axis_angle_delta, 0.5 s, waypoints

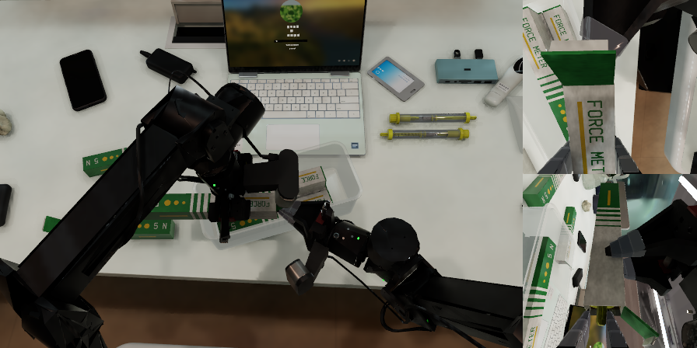R 285 30 166, 46 89 -2, 1 2 100, 14. L 285 98 180, -1 -16 -99, -100 -2 2, 32. Camera 3 4 850, 45 9 -89, 5 -100 -7

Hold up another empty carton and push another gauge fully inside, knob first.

right position: 0.0 -2.3 0.3; rotation: 0.56 -0.78 0.27 0.3; gripper: 1.5
left position: 0.0 0.0 0.0; rotation: -0.84 0.54 -0.08 0.1; gripper: 2.7
